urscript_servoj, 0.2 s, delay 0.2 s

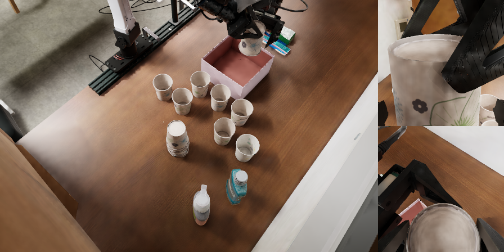R joints 14 88 81 -33 -24 -19, 410 -79 300, 58 56 -60, 70 -72 0, 53. L joints -23 111 63 47 53 1, 405 -71 250, 24 -97 -1, -97 -24 2, 91. Camera 665 -661 871, -30 35 -89, 76 65 0
servoj([0.2464, 1.5329, 1.4161, -0.5698, -0.4167, -0.3265]) # right
rq_move(112) # right
servoj([-0.4030, 1.9386, 1.0914, 0.8134, 0.9322, 0.0165]) # left
rq_move(11) # left

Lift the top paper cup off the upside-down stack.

servoj([0.2623, 1.5129, 1.3921, -0.5508, -0.4043, -0.2959]) # right
rq_move(128) # right
rq_move(9) # left
